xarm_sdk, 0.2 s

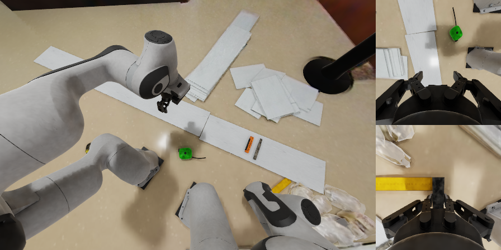R 163 -445 52, -15 -1 -99, -88 46 12, 30. L 316 192 288, -6 1 -100, -100 1 6, 85. Camera 113 -41 830, 28 18 -94, 54 -84 0
right.set_servo_cartesian([163.2, -445.3, 52.4, 172.9, -4.6, -117.3])
right.set_gripper_position(302)
left.set_servo_cartesian([315.7, 191.9, 287.9, 176.5, 0.4, -90.6])
left.set_gripper_position(850)

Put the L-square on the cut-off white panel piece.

right.set_servo_cartesian([153.9, -435.5, 68.3, 170.8, -3.8, -116.8])
right.set_gripper_position(1)
